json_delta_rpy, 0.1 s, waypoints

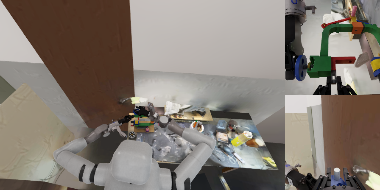R 506 46 306, 44 90 -6, 90 -44 -1, 26. L 482 76 210, 57 -82 -2, -1 2 -100, 12. Camera -102 -39 1193, 65 4 -76, 8 -100 2

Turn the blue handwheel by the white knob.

{"right": {"position": {"x": -0.6, "y": -0.1, "z": -1.3}, "rotation": {"roll": -0.2, "pitch": 0.1, "yaw": -0.4}, "grip": 0.26}, "left": {"position": {"x": -0.4, "y": -0.6, "z": -0.9}, "rotation": {"roll": 0.1, "pitch": 0.1, "yaw": -0.1}, "grip": 0.00}}
